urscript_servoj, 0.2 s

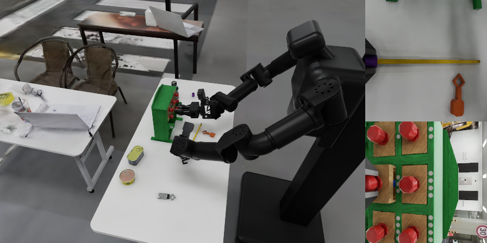R joints -35 -18 66 -79 -46 -4 -51, 600 -29 167, 98 3 -18, 3 -100 0, 20. L joints -59 27 -92 -45 27 -8 -56, 504 122 19, -7 -58 -81, -99 12 0, 18. Camera 330 950 1042, 17 -70 -69, -97 -24 0
servoj([-0.6085, -0.3156, 1.1506, -1.3752, -0.8102, -0.0681, -0.8826]) # right
rq_move(207) # right
servoj([-1.0222, 0.4738, -1.5979, -0.7845, 0.4708, -0.1318, -0.9765]) # left
rq_move(212) # left

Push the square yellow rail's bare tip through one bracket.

servoj([-0.6182, -0.3039, 1.1463, -1.3523, -0.8137, -0.0688, -0.8727]) # right
rq_move(214) # right
rq_move(255) # left
